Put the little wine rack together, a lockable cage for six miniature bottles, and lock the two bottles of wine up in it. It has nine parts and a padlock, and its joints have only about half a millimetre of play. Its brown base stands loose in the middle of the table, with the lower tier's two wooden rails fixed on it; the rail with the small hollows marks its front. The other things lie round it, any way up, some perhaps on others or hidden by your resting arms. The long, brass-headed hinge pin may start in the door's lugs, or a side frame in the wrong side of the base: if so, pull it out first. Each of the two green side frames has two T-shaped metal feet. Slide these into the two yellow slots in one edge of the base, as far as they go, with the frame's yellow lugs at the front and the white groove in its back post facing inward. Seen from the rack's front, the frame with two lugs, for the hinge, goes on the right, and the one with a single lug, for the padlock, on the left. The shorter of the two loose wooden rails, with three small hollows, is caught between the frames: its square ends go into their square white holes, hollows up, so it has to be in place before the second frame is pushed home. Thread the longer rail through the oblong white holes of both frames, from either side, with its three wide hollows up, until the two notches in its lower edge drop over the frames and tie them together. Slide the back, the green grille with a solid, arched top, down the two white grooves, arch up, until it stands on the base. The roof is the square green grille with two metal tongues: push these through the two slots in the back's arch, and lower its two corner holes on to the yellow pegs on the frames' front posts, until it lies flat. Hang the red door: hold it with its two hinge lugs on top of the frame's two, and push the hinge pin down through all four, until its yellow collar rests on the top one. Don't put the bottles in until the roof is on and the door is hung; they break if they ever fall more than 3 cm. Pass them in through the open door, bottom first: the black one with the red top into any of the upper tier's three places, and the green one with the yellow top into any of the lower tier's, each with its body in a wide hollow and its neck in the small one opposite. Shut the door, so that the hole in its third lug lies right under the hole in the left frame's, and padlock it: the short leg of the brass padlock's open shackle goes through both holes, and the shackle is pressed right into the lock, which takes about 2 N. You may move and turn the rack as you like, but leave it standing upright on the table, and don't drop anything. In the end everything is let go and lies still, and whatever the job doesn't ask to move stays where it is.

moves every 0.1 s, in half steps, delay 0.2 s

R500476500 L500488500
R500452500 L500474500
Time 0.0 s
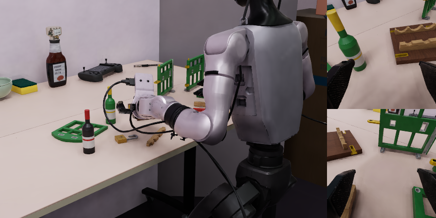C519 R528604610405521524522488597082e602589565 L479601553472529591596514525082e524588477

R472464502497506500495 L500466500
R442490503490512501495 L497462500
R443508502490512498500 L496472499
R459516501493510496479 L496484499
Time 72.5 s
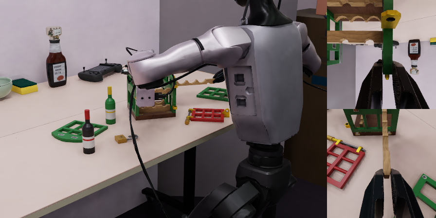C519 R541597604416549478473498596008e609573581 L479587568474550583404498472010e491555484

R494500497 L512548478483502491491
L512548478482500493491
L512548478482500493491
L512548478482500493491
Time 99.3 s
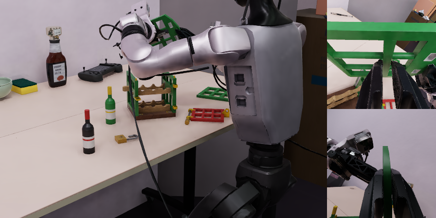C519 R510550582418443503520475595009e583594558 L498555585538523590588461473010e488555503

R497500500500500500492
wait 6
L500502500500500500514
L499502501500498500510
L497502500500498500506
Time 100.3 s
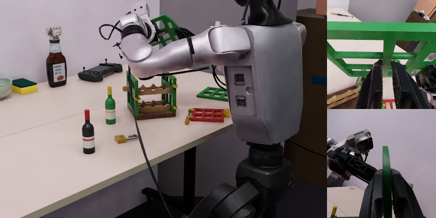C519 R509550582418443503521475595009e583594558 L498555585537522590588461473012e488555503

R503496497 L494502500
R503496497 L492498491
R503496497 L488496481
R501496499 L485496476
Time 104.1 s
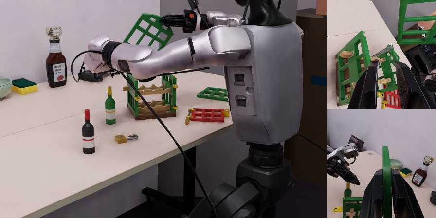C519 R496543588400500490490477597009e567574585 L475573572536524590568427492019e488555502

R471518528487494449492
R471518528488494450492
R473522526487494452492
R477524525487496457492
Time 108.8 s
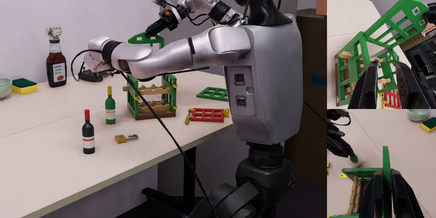C519 R486557596416550479474498596009e559550591 L475573572537524590568427491019e488555502

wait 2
R501516499
R501530499
R501544499
R500548497
R499550499
R499550499
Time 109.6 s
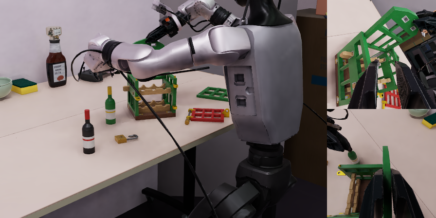C519 R486565596417551479474498597009e560555591 L475573572537524590568427491019e488555502

R499548499
R500542497
R499534499
R499528499
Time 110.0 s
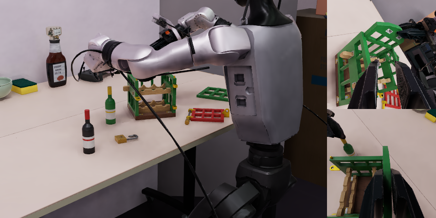C519 R486574596416550479474498597009e562561590 L475573572537524590568427491019e488555502

R499526499
R499522499
R499518499
R499512499
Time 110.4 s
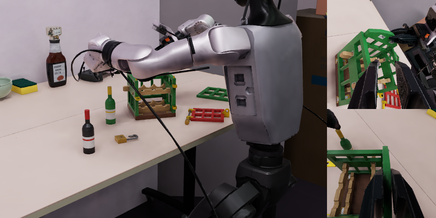C519 R486578596416550479474498597009e562564590 L475573572537524590568427491019e488555502

R501514499
R501516499
R500516497
R499508499
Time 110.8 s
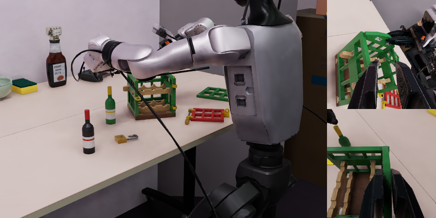C519 R486581596416550479474498597009e563565589 L475573572537524590568427491019e488555502

R499506499
R501506499
R501504499
R501504499
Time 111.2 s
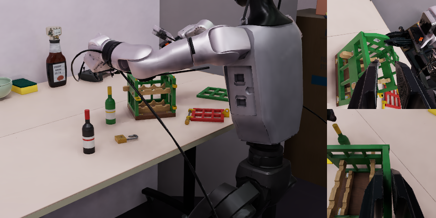C519 R486581596416550479474497596009e563566589 L475573572537524590568427491019e488555502

R501506499
R500504497
R501504499
R500504500
R500504500
R500504500
R501502499499500499514
R501500499500498500510
R501498499499498501506
R499494501
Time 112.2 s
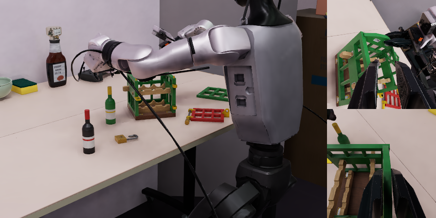C519 R486582596416551479474497596019e563566589 L475573572537524590568427491019e488555502

R499494501
R499494501
R499492501
R499492501
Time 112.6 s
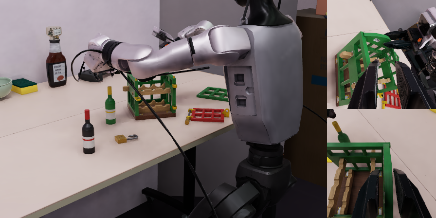C519 R486582596417551478473497596018e563566589 L475573572537524590568427491019e488555502

R499494501
R499496501
hold
hold
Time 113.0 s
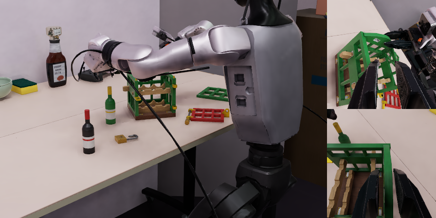C519 R486582596416550478473497596018e564565589 L475573572537524590568427491019e488555502

hold
R514480503
R530462508499500499500
R539460509499502496500
R542468506497504497500
R555492514497512494500
R566510522496518493500
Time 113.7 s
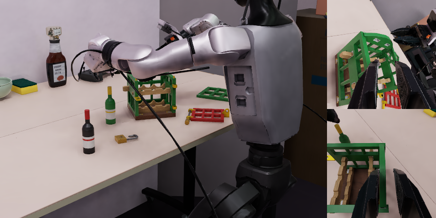C519 R492575599416551481476496597018e568564592 L475573572537524590568427491019e488555502

R552514516496514493500
R552512519497516494500
R559520524497518494500
R570526530497522491500
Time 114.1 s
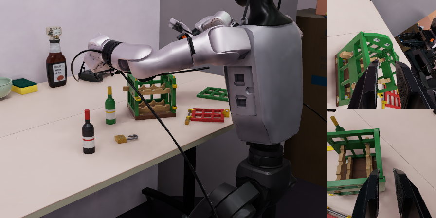C519 R502577603417554488485498599018e575566593 L475573572537524590568427491019e488555502

R570524530497522491505
R569526531497522491505
R570530532499522493500
R548520521499516496500
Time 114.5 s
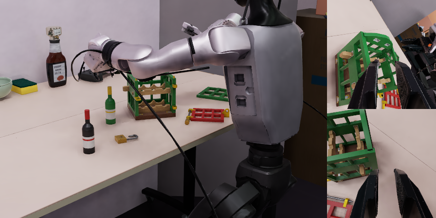C519 R515582609419559499499499600022e583569592 L475573572537524590568427491019e488555502

R548522521499516496505
R556530524497518494505
R570540530497522491500
R546522522500514494500
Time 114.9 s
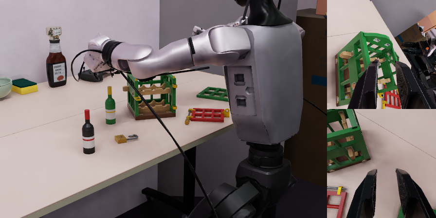C519 R524587613421561508509500600026e590572590 L475573572537524590568427491019e488555502

R545522523501514496500
R555534528500518494500
R569544531500522492500
R548526523500516494500
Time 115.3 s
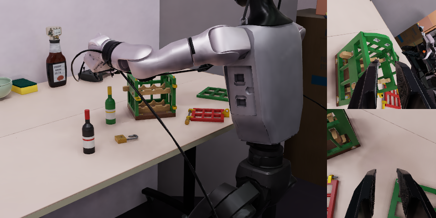C519 R533592617425564514519501598027e597573587 L475573572537524590568427491019e488555502

R548528526502516493500
R556536529502518493500
R567546532502520490500
R550534526502516493500
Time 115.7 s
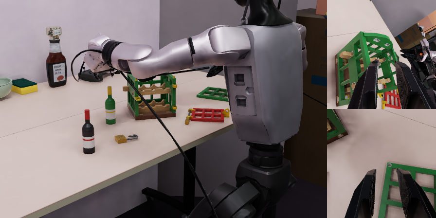C519 R541598621428566521528501596027e602575584 L475573572537524590568427491019e488555502

R541528522502512493500
R538528519500512494500
R539532515499512493500
R534526512500510494500
